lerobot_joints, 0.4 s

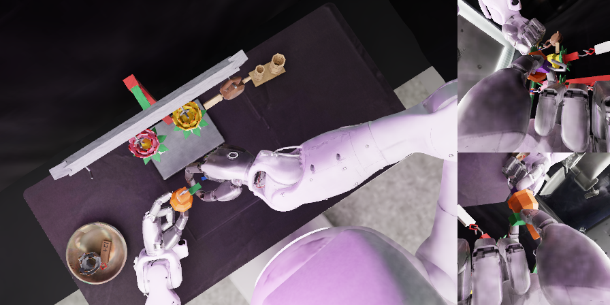R joints 129 -25 -39 117 -24 -38 -19, 403 99 290, -2 74 -67, -99 9 12, 10, tips -45 -84 191, -44 -103 193, -27 -77 97, -7 -80 91, 11 -88 81. L joints 6 -48 66 101 -54 2 30, 397 150 239, 10 -98 19, 99 7 -14, 12, tips -45 84 190, -45 105 190, -27 77 97, -6 80 92, 12 87 83. Camera 379 24 1045, 6 -5 -100, -58 -81 0
{"right_j1.pos": 129.1, "right_j2.pos": -24.6, "right_j3.pos": -39.2, "right_j4.pos": 117.1, "right_j5.pos": -23.9, "right_j6.pos": -38.4, "right_j7.pos": -18.7, "right_grip.pos": 11, "right_thumb_x.pos": -45.4, "right_thumb_y.pos": -84.4, "right_thumb_z.pos": 191.3, "right_index_x.pos": -44.1, "right_index_y.pos": -103.1, "right_index_z.pos": 192.6, "right_middle_x.pos": -27.0, "right_middle_y.pos": -77.2, "right_middle_z.pos": 96.6, "right_ring_x.pos": -6.7, "right_ring_y.pos": -79.9, "right_ring_z.pos": 90.8, "right_little_x.pos": 11.1, "right_little_y.pos": -87.8, "right_little_z.pos": 80.9, "left_j1.pos": 5.6, "left_j2.pos": -48.4, "left_j3.pos": 66.3, "left_j4.pos": 101.3, "left_j5.pos": -54.4, "left_j6.pos": 1.5, "left_j7.pos": 29.5, "left_grip.pos": 12, "left_thumb_x.pos": -44.5, "left_thumb_y.pos": 84.4, "left_thumb_z.pos": 189.6, "left_index_x.pos": -44.8, "left_index_y.pos": 105.1, "left_index_z.pos": 190.4, "left_middle_x.pos": -27.2, "left_middle_y.pos": 77.1, "left_middle_z.pos": 97.1, "left_ring_x.pos": -6.4, "left_ring_y.pos": 80.3, "left_ring_z.pos": 92.3, "left_little_x.pos": 12.0, "left_little_y.pos": 87.4, "left_little_z.pos": 83.2}

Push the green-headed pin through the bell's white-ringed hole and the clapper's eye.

{"right_j1.pos": 129.0, "right_j2.pos": -23.6, "right_j3.pos": -38.5, "right_j4.pos": 116.5, "right_j5.pos": -23.5, "right_j6.pos": -38.6, "right_j7.pos": -19.2, "right_grip.pos": 0, "right_thumb_x.pos": -45.5, "right_thumb_y.pos": -84.3, "right_thumb_z.pos": 191.3, "right_index_x.pos": -44.1, "right_index_y.pos": -103.1, "right_index_z.pos": 192.6, "right_middle_x.pos": -27.1, "right_middle_y.pos": -77.3, "right_middle_z.pos": 96.5, "right_ring_x.pos": -6.6, "right_ring_y.pos": -79.8, "right_ring_z.pos": 90.9, "right_little_x.pos": 11.0, "right_little_y.pos": -87.8, "right_little_z.pos": 80.8, "left_j1.pos": 5.6, "left_j2.pos": -48.4, "left_j3.pos": 66.3, "left_j4.pos": 101.3, "left_j5.pos": -54.4, "left_j6.pos": 1.5, "left_j7.pos": 29.5, "left_grip.pos": 0, "left_thumb_x.pos": -44.6, "left_thumb_y.pos": 84.2, "left_thumb_z.pos": 189.7, "left_index_x.pos": -44.7, "left_index_y.pos": 105.0, "left_index_z.pos": 190.4, "left_middle_x.pos": -27.2, "left_middle_y.pos": 77.1, "left_middle_z.pos": 97.1, "left_ring_x.pos": -6.5, "left_ring_y.pos": 80.3, "left_ring_z.pos": 92.2, "left_little_x.pos": 12.0, "left_little_y.pos": 87.4, "left_little_z.pos": 83.2}
